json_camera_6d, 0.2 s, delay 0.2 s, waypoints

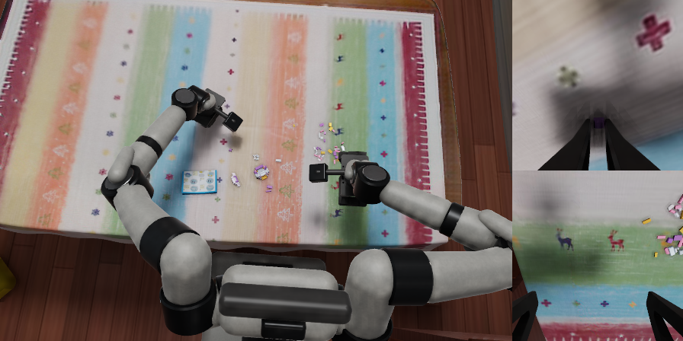R 236 37 1124, 0 29 96, 6 -95 29, 89. L -139 -151 1310, 0 30 95, -52 81 -26, 12. Camera 1221, 0 -29 -96
{"right": {"position": [0.236, 0.037, 1.124], "rotation": [-0.998, -0.055, 0.018, 0.058, -0.954, 0.293], "gripper": 0.089}, "left": {"position": [-0.139, -0.151, 1.310], "rotation": [0.853, 0.499, -0.153, -0.522, 0.814, -0.257], "gripper": 0.012}}

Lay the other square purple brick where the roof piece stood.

{"right": {"position": [0.236, 0.037, 1.124], "rotation": [-0.998, -0.055, 0.018, 0.058, -0.954, 0.293], "gripper": 0.089}, "left": {"position": [-0.139, -0.157, 1.302], "rotation": [0.850, 0.507, -0.145, -0.527, 0.812, -0.252], "gripper": 0.011}}
